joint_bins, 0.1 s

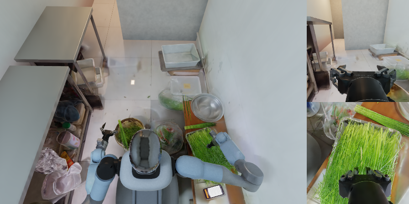R joints 30 -11 -95 99 38 -38 -34, 240 -542 420, 5 4 -100, 56 -83 -1, 23. L joints 104 -70 -52 -127 -26 9 13, 390 312 584, 95 -15 -27, -16 -99 -1, 104. Camera -124 -21 1841, 50 -2 -86, 0 -100 2

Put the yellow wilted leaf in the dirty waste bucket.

119 130 134 127 131 130 131 56 128 128 128 128 128 128 128 255
